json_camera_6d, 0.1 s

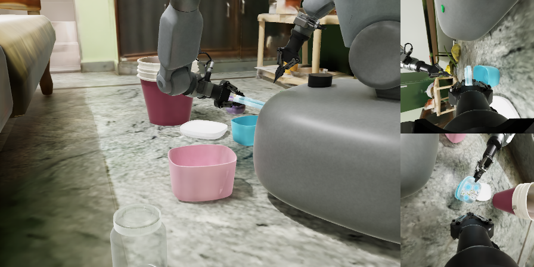R 272 -191 1337, -40 82 41, -78 -54 31, 0. L 150 -113 1262, 77 16 62, -28 95 11, 24. Camera 448, 0 -95 -32
{"right": {"position": [0.272, -0.191, 1.337], "rotation": [-0.478, 0.199, -0.855, -0.783, -0.537, 0.313], "gripper": 0.000}, "left": {"position": [0.150, -0.113, 1.262], "rotation": [0.574, 0.261, -0.776, -0.282, 0.953, 0.111], "gripper": 0.024}}

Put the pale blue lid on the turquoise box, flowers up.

{"right": {"position": [0.272, -0.191, 1.337], "rotation": [-0.478, 0.201, -0.855, -0.784, -0.537, 0.312], "gripper": 0.000}, "left": {"position": [0.150, -0.103, 1.264], "rotation": [0.573, 0.260, -0.777, -0.284, 0.953, 0.109], "gripper": 0.000}}
